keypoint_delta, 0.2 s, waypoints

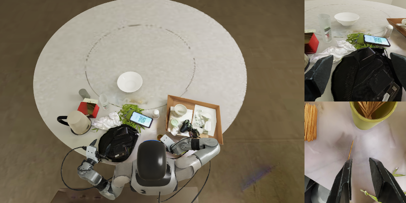R 103 1105 259, -26 93 26, 70 0 72, 23. L -282 965 250, 35 24 91, 94 -4 -35, 82. Camera 1140, 0 88 48, 100 0 0

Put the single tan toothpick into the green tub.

R480499494490494517504495515 L500500500500500500499499500
